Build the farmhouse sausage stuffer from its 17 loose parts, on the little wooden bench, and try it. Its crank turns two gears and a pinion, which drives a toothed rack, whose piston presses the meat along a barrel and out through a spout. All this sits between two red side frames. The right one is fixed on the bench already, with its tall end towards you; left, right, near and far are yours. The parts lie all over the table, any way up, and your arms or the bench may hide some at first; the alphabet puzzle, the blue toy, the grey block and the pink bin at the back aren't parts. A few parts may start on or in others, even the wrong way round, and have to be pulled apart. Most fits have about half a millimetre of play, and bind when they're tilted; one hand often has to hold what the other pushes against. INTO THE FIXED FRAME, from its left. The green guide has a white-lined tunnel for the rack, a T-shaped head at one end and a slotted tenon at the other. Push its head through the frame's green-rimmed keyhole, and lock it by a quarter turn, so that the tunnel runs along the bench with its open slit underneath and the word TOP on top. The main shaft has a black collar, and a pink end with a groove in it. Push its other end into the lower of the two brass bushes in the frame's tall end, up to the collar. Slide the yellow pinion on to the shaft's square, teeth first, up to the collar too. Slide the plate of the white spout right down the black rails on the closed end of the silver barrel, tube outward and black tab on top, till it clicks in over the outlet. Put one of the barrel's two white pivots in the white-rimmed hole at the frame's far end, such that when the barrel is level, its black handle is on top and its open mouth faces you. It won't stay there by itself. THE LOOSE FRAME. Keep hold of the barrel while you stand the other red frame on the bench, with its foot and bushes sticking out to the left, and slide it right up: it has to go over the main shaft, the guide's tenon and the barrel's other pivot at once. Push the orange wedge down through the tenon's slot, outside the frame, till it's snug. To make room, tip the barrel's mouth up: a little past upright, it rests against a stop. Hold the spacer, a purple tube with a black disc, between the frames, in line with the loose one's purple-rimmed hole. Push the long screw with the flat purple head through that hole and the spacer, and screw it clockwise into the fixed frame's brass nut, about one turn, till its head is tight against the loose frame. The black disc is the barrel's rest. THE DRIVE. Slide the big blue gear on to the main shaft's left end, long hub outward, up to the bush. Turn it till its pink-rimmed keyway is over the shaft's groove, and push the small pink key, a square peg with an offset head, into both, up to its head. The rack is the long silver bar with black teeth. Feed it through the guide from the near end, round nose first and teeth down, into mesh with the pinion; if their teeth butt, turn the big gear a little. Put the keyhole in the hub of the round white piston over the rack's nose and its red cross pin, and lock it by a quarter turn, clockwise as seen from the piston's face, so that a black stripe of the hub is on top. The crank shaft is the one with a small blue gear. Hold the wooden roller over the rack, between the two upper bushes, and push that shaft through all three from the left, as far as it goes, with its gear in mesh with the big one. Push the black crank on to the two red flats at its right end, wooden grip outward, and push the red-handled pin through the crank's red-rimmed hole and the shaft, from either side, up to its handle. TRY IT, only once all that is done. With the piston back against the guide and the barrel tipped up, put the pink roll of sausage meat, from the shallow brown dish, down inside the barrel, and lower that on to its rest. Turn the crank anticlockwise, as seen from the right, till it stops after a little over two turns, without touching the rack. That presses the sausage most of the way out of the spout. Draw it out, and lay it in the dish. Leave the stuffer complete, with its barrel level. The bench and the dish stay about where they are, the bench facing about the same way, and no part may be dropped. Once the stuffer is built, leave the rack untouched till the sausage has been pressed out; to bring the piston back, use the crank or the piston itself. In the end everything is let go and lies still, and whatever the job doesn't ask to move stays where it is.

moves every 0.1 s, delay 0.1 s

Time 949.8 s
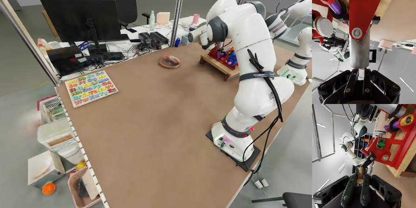C550 R711609492430503428490598515020e849535554 L653599542585502553449528582019e591544402

L500497492
L500497492
L500497492
L500497492
L500497492
L500497493
L500497494
L501496495
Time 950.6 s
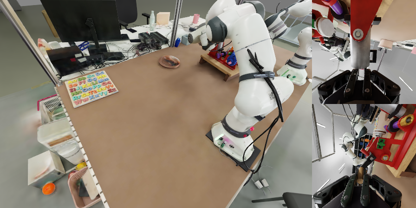C550 R711609492430503428490598515020e849535554 L653599542585500553449528581019e590544401

L501496496
L501496497
L501496497
L501497497
L501497497
L501497497
L500497497
L500496497
L500497497
L500497497
L501497497501501501515
L501497497501501501515
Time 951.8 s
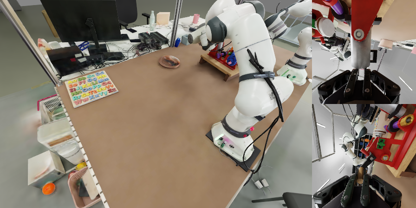C550 R711609492430503428490598515020e849535554 L653599541585500553449528581019e589544401

L501497497500501501515
L500497497500501500507
L500497497
L500497497
L500497497
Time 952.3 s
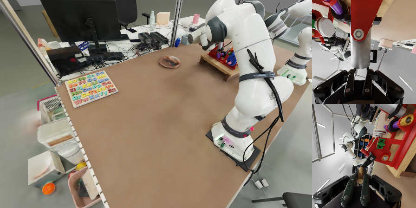C550 R711609492430503428490598515020e849535554 L653599541585500553449528581034e589544401

L501497497
L501497497
L501498497
L501499497
L500499497
L500500498
L492493496
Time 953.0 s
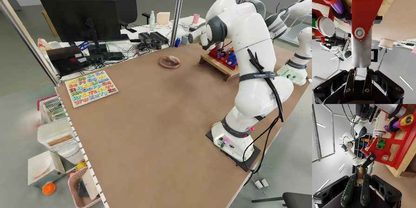C550 R711609492430503428490598515020e849535554 L653598541585500553449528582034e589543401

L485486494
L473477488499500500536
L465471482499500500536
L472455483498501501533
L484441487498501501523
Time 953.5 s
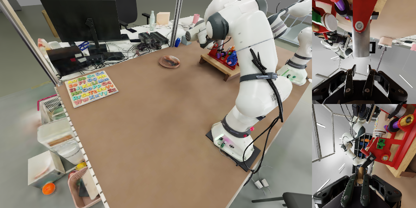C550 R711609492430503428490598515020e849535554 L645591539585498553449526582051e587539397

L496431491497502501514
L504428493497502502500
L505428494497502502500
L503430496497501502500
L500431498497501502500
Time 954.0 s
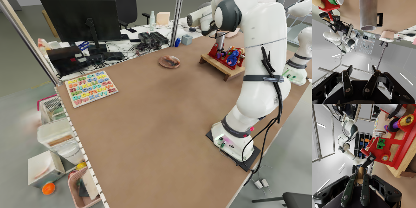C550 R711609492430503428490598515020e849535554 L642563536585497553450526582070e590527389

L498431501497501502500
L497452504497500501500
L496474506
L497494507
L496503508
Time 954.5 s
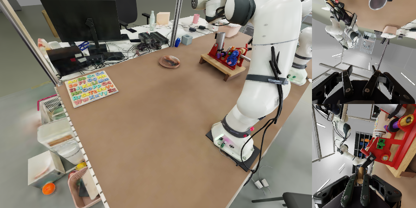C550 R711609492430503428490598515020e849535554 L643542534585498552450526582070e593521383

L496504508
L496504508
L496504508
L497504508
L497503509
L497501509
